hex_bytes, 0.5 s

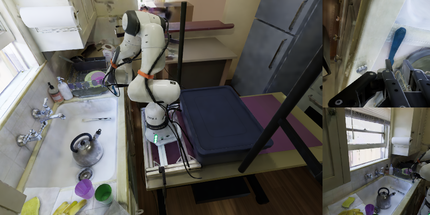R -367 784 1089, -41 86 32, -85 -23 -47, 24. Camera 865, 0 69 73, 100 0 0

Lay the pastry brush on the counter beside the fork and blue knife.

966A6588E77A8835B8BA1
